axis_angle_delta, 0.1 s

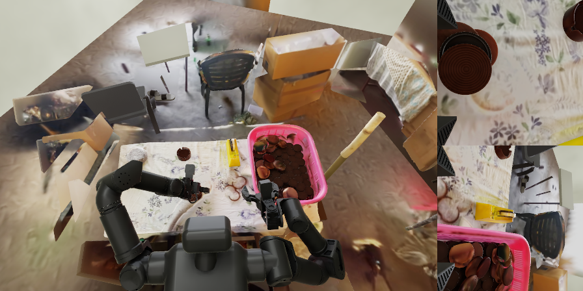R 375 -234 281, 82 11 -57, 15 -99 2, 108. L 434 74 96, 31 -4 -95, -14 -99 0, 108. Camera -130 -41 1348, 57 -2 -82, -4 -100 -1

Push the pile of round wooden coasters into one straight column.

left position: 0.7 0.1 -0.7; rotation: -0.01 0.79 0.62 3.0
